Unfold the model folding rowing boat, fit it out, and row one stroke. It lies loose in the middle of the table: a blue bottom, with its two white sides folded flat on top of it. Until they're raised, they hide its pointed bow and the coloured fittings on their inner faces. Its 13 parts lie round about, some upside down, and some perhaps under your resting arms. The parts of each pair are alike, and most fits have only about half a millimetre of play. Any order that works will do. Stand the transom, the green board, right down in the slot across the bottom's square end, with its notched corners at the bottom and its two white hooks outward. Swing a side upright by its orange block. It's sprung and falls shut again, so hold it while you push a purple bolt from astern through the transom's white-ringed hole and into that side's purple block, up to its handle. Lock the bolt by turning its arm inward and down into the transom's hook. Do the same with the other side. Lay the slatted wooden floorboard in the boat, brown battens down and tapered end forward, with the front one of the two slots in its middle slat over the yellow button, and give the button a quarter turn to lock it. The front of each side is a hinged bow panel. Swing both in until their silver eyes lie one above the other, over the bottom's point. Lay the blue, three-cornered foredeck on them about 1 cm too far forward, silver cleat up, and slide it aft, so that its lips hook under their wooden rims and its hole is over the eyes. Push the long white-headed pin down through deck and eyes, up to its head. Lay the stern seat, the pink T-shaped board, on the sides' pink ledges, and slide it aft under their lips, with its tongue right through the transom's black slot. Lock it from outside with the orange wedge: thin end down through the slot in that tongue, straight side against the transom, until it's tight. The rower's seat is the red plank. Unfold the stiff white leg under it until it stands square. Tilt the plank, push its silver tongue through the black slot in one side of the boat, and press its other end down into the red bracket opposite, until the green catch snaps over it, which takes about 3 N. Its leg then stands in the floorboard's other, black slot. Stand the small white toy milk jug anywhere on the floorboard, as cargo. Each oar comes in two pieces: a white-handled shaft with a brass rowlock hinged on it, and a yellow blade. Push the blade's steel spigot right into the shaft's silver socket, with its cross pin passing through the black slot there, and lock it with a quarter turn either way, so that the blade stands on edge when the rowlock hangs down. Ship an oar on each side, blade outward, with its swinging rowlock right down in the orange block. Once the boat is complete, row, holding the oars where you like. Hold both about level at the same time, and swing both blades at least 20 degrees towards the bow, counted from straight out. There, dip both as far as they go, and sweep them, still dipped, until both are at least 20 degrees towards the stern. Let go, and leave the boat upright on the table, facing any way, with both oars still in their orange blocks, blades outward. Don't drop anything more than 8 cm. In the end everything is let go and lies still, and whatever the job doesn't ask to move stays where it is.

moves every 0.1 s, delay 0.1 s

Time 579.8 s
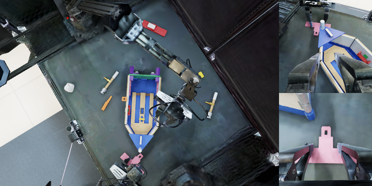C585 R495715188540582541428500570050 L519677232450553431418497557024

R503506501
R503504500
R503504500
R503504500
R502504500
R502503500
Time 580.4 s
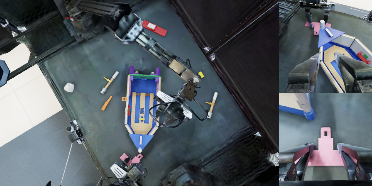C585 R495716188541581541429500570050 L519677232450553431418497557024

hold
hold
R500501500499500499460 L498501506500498500500
R500501500499500499460 L497501512500496500500
R501501499499500499463 L496499524500493499500
